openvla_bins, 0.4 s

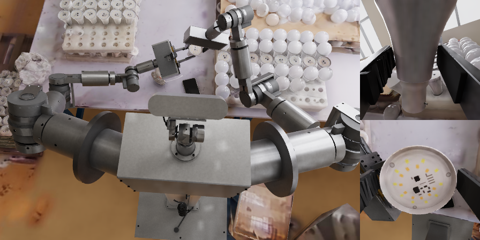R 69 -324 1280, -29 7 95, 95 12 28, 78. L 52 -317 1325, 95 -30 -7, 30 95 -3, 41. Camera 1370, 0 -35 -94

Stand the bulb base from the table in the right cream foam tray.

128 128 128 127 130 129 175 128 128 128 128 128 128 0
